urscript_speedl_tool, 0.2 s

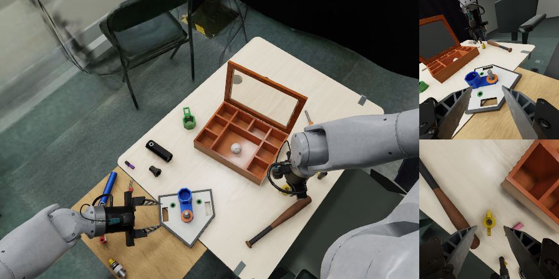R 243 848 298, 0 100 0, -8 -1 100, 48. L -143 829 202, 85 47 24, 11 27 -96, 54. Camera 902, 0 88 47, 100 0 0

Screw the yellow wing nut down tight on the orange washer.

speedl(in_tool([-0.001, -0.001, 0.047, 0.01, -0.01, -0.01]), a=5) # right
rq_move(101) # right
speedl(in_tool([0.000, 0.000, 0.000, 0.00, 0.00, 0.00]), a=5) # left
rq_move(75) # left
